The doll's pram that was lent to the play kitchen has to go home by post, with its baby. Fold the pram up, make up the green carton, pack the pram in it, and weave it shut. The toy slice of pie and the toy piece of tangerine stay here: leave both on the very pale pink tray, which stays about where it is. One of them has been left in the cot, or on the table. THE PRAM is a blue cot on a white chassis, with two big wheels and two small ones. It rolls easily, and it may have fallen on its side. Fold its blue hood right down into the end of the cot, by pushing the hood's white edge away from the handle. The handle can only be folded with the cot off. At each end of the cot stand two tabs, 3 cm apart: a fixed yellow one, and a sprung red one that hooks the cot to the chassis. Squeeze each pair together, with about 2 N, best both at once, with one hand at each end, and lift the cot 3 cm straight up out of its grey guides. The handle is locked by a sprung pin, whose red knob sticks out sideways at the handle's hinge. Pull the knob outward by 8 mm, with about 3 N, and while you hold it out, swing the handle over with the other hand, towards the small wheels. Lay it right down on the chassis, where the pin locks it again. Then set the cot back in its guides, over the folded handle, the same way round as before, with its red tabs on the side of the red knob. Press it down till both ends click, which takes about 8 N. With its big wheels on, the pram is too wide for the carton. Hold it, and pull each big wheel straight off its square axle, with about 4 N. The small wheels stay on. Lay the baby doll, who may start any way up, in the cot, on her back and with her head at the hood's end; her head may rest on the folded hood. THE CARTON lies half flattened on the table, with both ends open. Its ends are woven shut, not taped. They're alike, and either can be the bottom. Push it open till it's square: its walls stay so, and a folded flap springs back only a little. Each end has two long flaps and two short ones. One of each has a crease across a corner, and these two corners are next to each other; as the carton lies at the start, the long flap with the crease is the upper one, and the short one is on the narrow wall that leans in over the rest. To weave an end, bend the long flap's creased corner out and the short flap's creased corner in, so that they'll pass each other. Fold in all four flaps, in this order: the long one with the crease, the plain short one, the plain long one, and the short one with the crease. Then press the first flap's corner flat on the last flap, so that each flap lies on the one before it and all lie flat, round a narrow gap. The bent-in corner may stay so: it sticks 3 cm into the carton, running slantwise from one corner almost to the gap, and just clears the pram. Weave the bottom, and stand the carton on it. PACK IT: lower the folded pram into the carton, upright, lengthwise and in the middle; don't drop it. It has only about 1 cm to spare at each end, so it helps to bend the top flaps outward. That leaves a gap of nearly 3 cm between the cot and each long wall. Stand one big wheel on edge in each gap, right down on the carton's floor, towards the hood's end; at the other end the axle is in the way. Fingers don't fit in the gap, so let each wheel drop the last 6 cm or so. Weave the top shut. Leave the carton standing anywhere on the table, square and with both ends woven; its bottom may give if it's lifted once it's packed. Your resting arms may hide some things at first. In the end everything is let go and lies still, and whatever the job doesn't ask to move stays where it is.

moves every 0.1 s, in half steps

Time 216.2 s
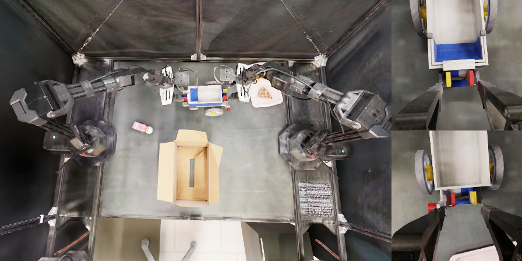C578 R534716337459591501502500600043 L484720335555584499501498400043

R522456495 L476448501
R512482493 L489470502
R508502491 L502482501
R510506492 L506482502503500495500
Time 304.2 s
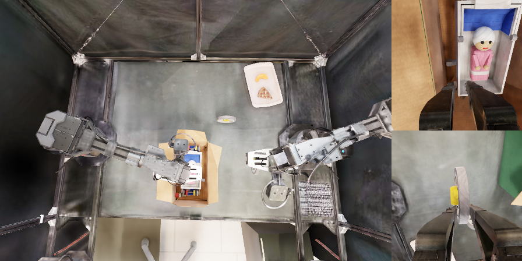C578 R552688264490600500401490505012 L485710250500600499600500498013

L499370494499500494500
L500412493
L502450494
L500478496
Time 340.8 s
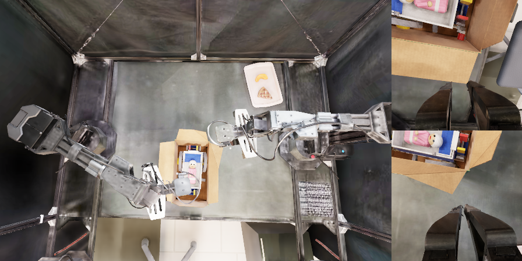C578 R528688281462592493483500599000 L469694236510599492516490402018

R496498500 L475520472503544495500
R497500501 L473520471503544495500
L473520471504546493500
L472520470504546493500
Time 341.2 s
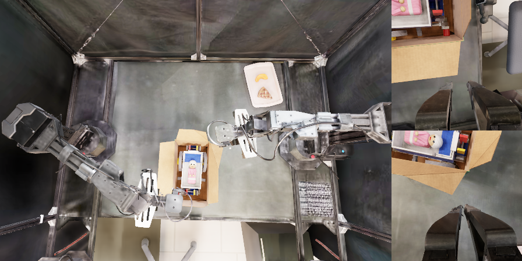C578 R528688281462592493483500599000 L464693231514598488488490401018

L473520471504546493500
L473520471506546494500
L472522473507544493500
L472522473505544492500
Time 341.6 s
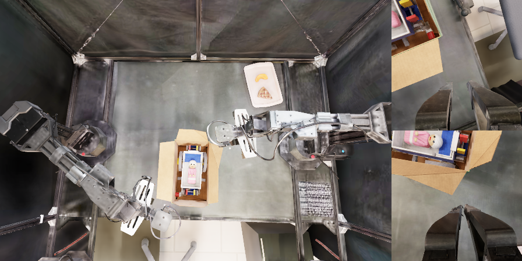C578 R528688281462592493483500599000 L460693225517597485461493408018

L471522474505544492500
L475520477504540493500
L480522483505530496500
L484522488507524497500
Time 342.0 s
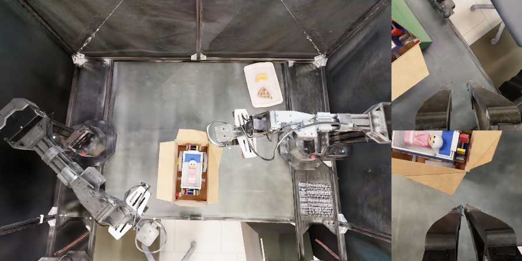C578 R528688281462592493483500599000 L456692221520596481441496419018

L486524489506522499500
L485524490506520499500
L485524490506520499500
L488524492504516500500
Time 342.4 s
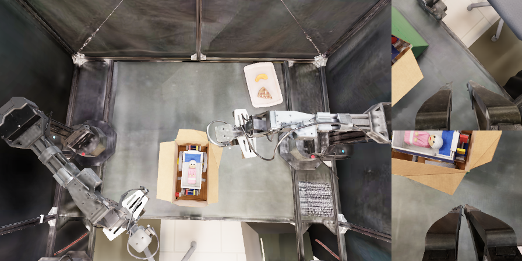C578 R528688281462592493483500599000 L454692219520596480432499427018

L493524496504510500500
L498524499503504502500
R504502498499498497500 L500524500505502503500
R508504495 L506520499
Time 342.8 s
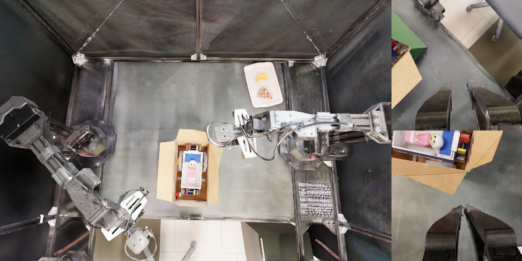C578 R528688281462592493483500599000 L454692219521595479431499428018

R507502497 L504520498
R507504497 L506520499
R506504499 L506520499
R506504499 L507520497
R506504499 L506520499
R506502499 L504522498
R506502499 L505520496
R506502499 L506520499
R506502499 L504522498
R506504499 L506520499
R506502499 L507520497
R506502499 L505520496
R506502499 L506520499
R506502499 L506520499
R504502498 L506520499
R506502499 L505520496
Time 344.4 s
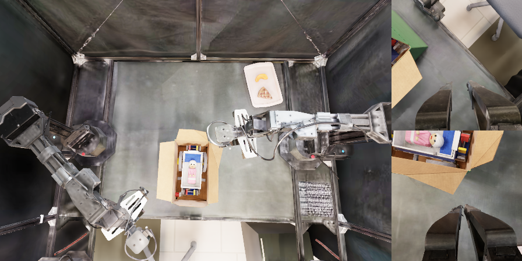C578 R528689281462592493483500598000 L453692219521596479431499428018

R506502499 L507522497
R504502498 L504518498
R506502499 L504516498
R506502499 L504516498
R506502499 L504516498
R506502499 L504516498
R506502499 L504516498
L506516499
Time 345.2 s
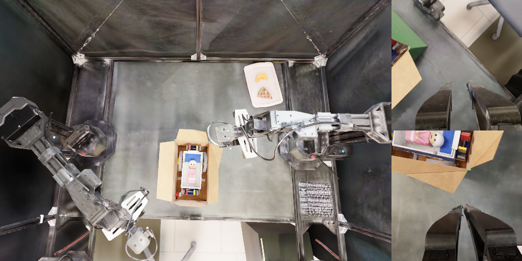C578 R528689281462592493483501598000 L454693219520596480430500428018

L504514498
L504512498
L503510499
L501510498
L503510499
R488526492501500498500 L503510499
R475552484 L503510499
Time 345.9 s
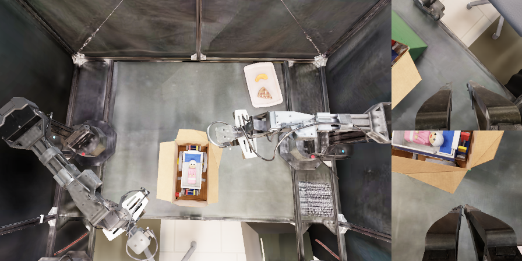C578 R528691281463592493483500598000 L454693219520596480430500428018

R466574476502498497500 L504508498
R474556481 L501510498
R480560480 L503508499
R483570478 L501508498
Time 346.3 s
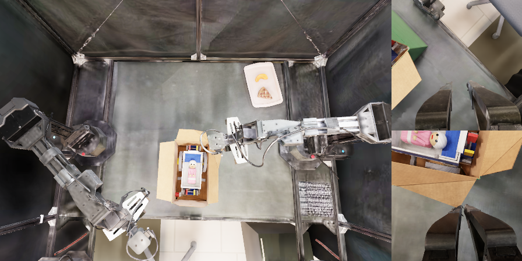C578 R523701277463593494482499598000 L454694219520596480430500428018

R487558480 L501506498
R491554477 L502506501
R492556476 L502506501
R494544480 L502508501
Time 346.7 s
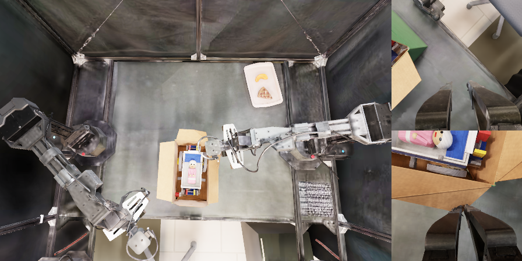C578 R522710274463593494482499598000 L454694219520596480430500428018

R497524486 L501506498
R497510493 L500508500
R498508496 L502506501
R511478505501500503500 L502508501
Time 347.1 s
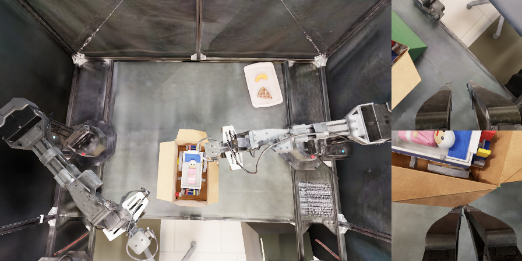C578 R522711274463593494482499598000 L454694219520596480430500428018

R523448512 L500508500
R514456519487508501514 L501506498
R497476524476518501507 L500508500
R481486530468526501506 L500506500
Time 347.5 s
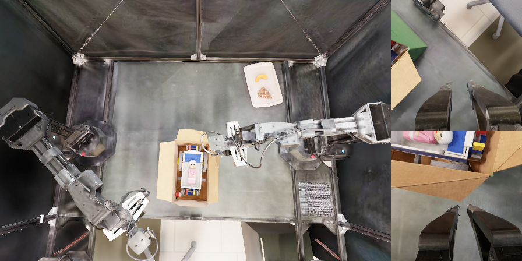C578 R524706276463592488487508599007 L454694219520596480430500428018

R475484532466528505500 L501506498
R471482531465528506507 L503508499
R470482533465528506506 L500506500
R466476535466528509508 L500506500
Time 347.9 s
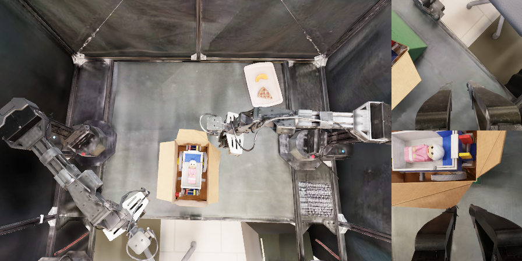C578 R521704280458587475503529596014 L454694219520596480430500428018

R466476538467528510506 L503506499
R467474541469526511508 L502506501
R469472542474524512506 L502506501
R475476536479520510500 L502506501
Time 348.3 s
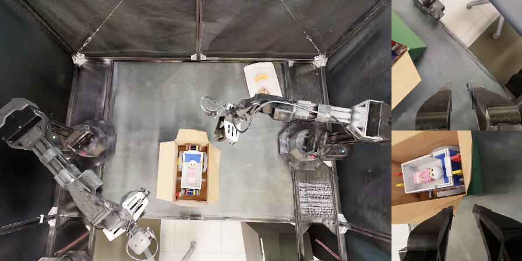C578 R517700286449580468516545588022 L454694219520596480430500428018

R479480529485516509505 L500506500
R481482526487512509505 L500506500
R482484524490510508500 L501506498
R482484524493508507500 L502506501
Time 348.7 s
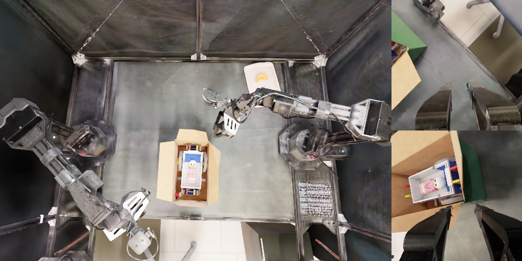C578 R515698290444575465520553583027 L454694218519596481430500429018

R484486521493508507500
R486486522493508507500
R486488522494508506500
R489492517497504505500
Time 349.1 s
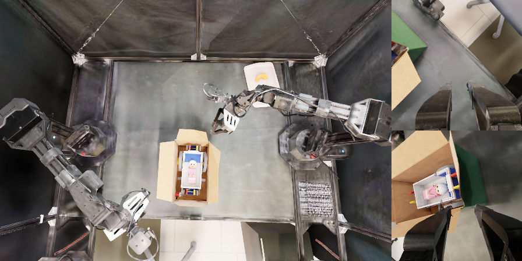C578 R514696292441572465522557580027 L454694218520596481430500429018

R491492511
R492494505
R495498504
R495498504
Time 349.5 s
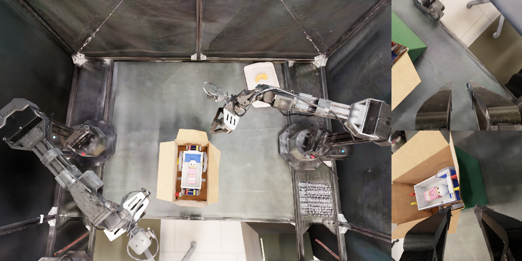C578 R513696292440572465522557579027 L454694218519596481430500429018

R497500505
R498500503
R498500503
R497498505
R498500503
R498500503
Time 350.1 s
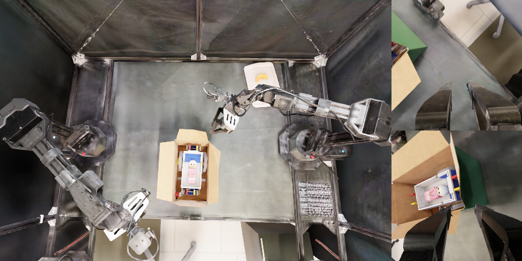C578 R513696292440571465521557579027 L454695218519596481430500429018

R498500503
R498500506
R498500506
R498500503
R498500503
R498500503
R498500503
R498500503
R498500503
R498500503
R498500503
R498500503
R498500503
R498500503
R498500506
R498500503
R498500503
R500502504
hold
R485514493513500499500
R473528483523500501500
R467536474519498500500
R470538473510498499500
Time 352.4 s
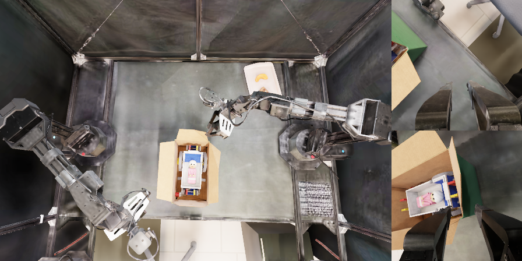C578 R509699290439574472521549585027 L454695218519596481430500429018

R473538483
R475536487
R485524490
R492512490
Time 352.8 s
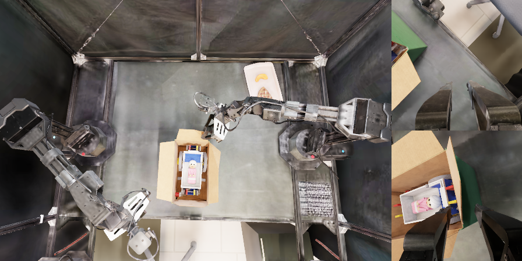C578 R506704289439575473522548585027 L454695218519596481430500429018

R498506492
R497504493
R497504493500498500473
R497504493500498500473
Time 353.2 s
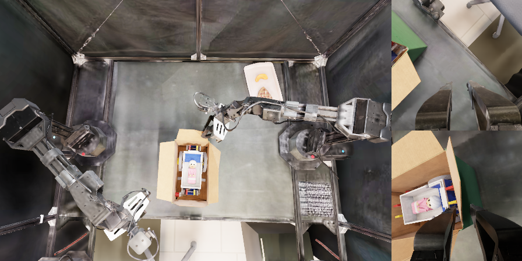C578 R506704289439575473522548585008 L454695218519596481430500429018

R500504493500498500486
R499506494
R500504493
R499504494
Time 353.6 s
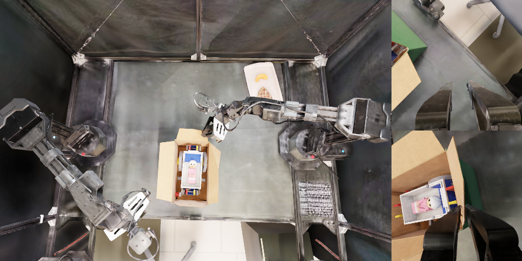C578 R506704289439574473521548585002 L454695218519596481430500429018

R496500495506510490498
R493498496515520481498
R492494495521524478498
R490494494525524476498
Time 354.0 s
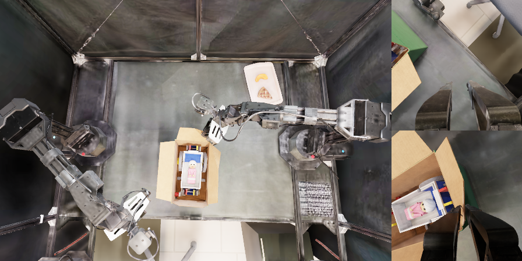C578 R506705289446583487539539583002 L454695218519596481430500429018

R490494496523524475498
R489494498524522473498
R491494499524522473498
R491494499524524473498
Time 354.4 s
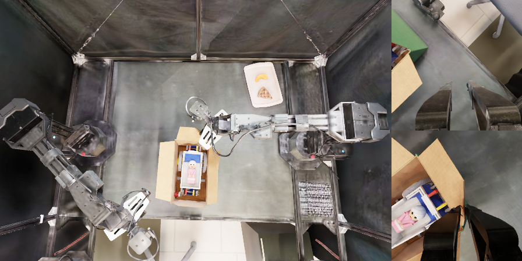C578 R505705289462592506558519579002 L454695218519596481430500429018

R492492497523522472498
R491492499524522470498
R493492500524522470498
R493492500522522469498
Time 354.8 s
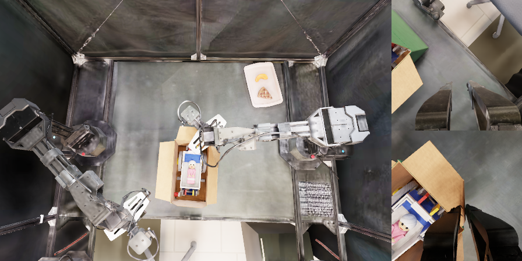C578 R505705290483596522570496571002 L454695218519596481430500429018

R491488499523522472498
R493488500526522471498
R492486497529520473498
R495486497531520474498
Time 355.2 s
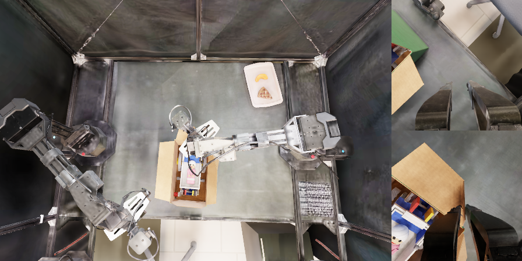C578 R505706290506593537575472560002 L454695218519596481430500429018

R494484498532520476498
R495484497532520476498
R496482500521514485498
R497484498512508496498
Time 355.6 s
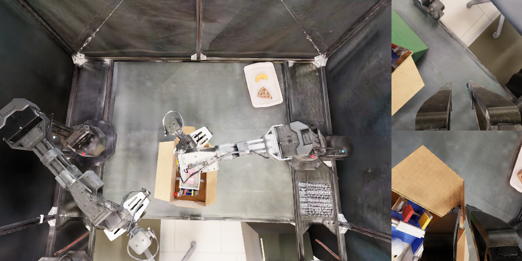C578 R504706289523585548574453548002 L454695218519596481430500429018

R497482498507504504516
R496482500506502506516
R497484498506502506512
R497484498504500505500
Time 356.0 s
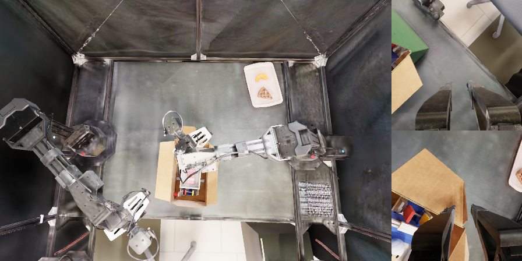C578 R504705289523584548574452547017 L454695218519596481430500429018

R499486497504500505500
R498484499504502505500
R498484499504502505500
R494468487504500505500
R489448476504500505500
R489438469
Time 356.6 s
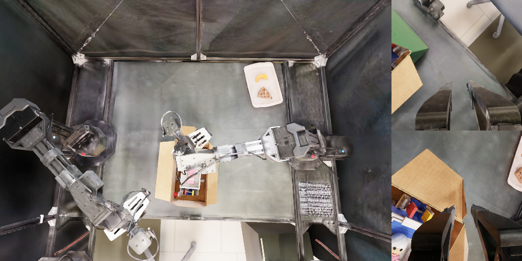C578 R503701287523585548575453547017 L454695218519596481430500429018

R488436466
R492454479
R496470491504502505500
R499490497
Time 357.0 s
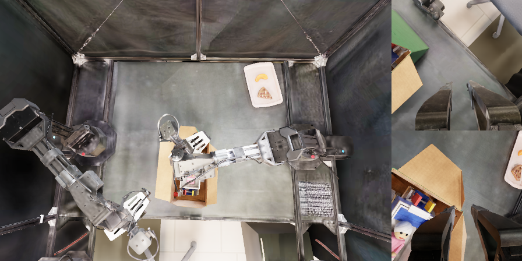C578 R502696284523584548574453547017 L454695218519596481430500429018

R503496502504502500500
R503502502
R503502502504502498500
hold
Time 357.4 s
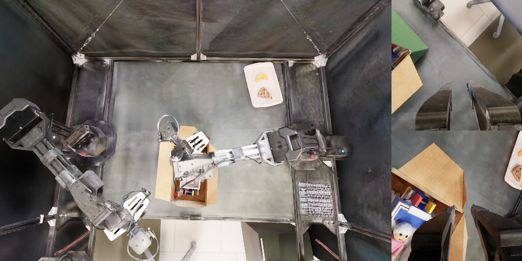C578 R502698284524584549574451547017 L454695218519596481430500429018

R503494502
R501488503
R501486503
R501486503
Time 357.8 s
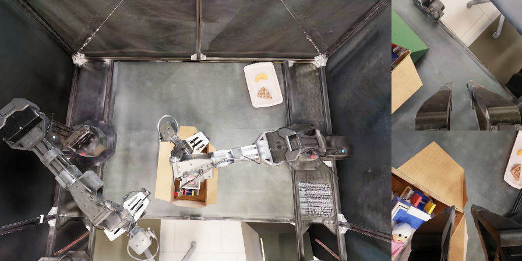C578 R502699284525584549573451547017 L454695218519596481430500429018

R501486503504502505500
R501486503504502505500
R502486501
R502484501
R502484504
R501486503
R503486502
R503486502
R502486501
R502486501
R502484501
R502486501
R502484501
R502486501
R502486501
R501486503
R501486503
R502486501
R502486501
R502486501
R504468479502486508500
R504452457501472513500
R508438439502460515500
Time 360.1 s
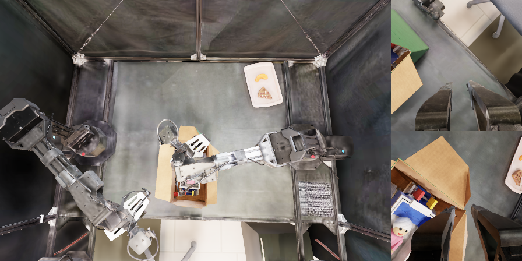C578 R502697281519584551569452555017 L454695218519596481430500429018

R514436433502456515500
R520444439503456514500
R523446446503458514500
R525450450501458513500
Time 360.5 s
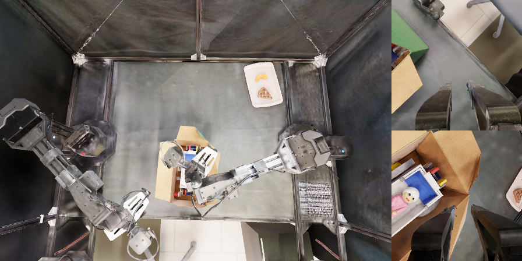C578 R505691270500585553553455572017 L454695218519596481430500429018

R527452451501456513500
R528456452501456513500
R530460453504456512500
R535464453504456512500
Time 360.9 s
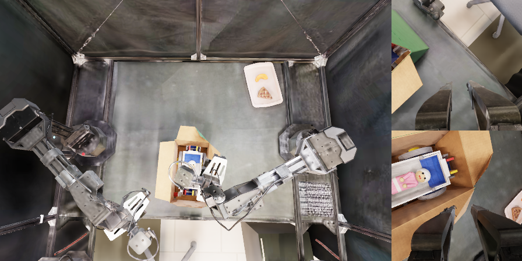C578 R509687261483584551533456584017 L454695218519596481430500429018

R537474453502456511500
R538502455501458513493
R537526457502458511493
R524520473502472508495
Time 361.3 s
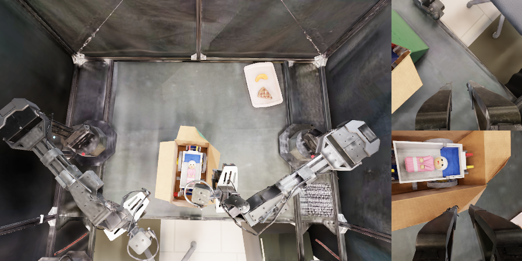C578 R515691253468583545513457589011 L454695218519596481430500429018

R523530479502476508495
R525544483500478507495
R528554478500476507500
R519534481500484507500
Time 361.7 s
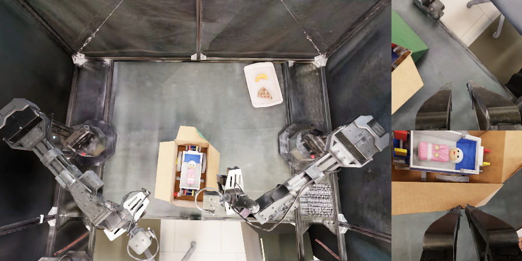C578 R520699250461583540502457590002 L454695218519596481430500429018

R498522489497488505496
R480520494496488500500
R457498501488490497500
R435478508481496497500
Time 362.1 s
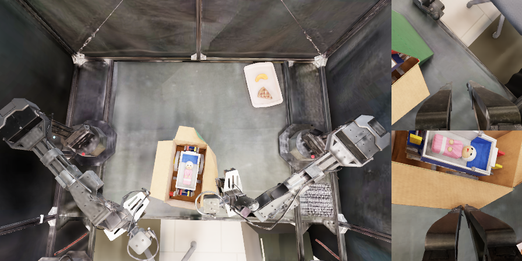C578 R517701248459585532493462592000 L454695218519596481430500429018

R442474513484500499500
R439486511481500500500
R431498504478496498500
R426516505473496497500
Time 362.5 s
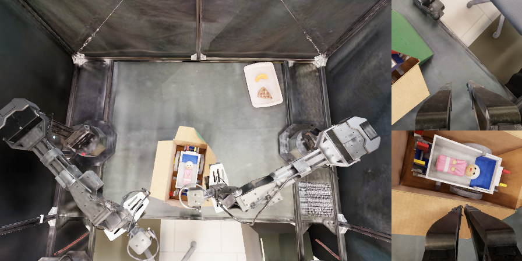C578 R507701249462590520489474596000 L454695218519596481430500429018

R429532511473496494500
R450546508473494494500
R468552506473496494500
R482532503482498498500
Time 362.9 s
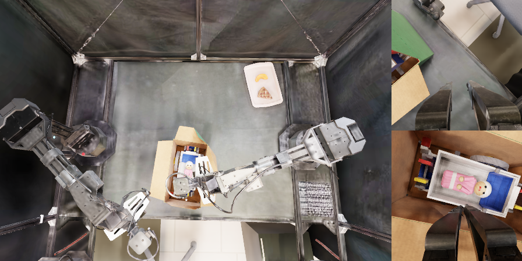C578 R499709250466594504485490598000 L454695218519596481430500429018

R492516502494500498500
R497504501
hold
R502466497500500504500
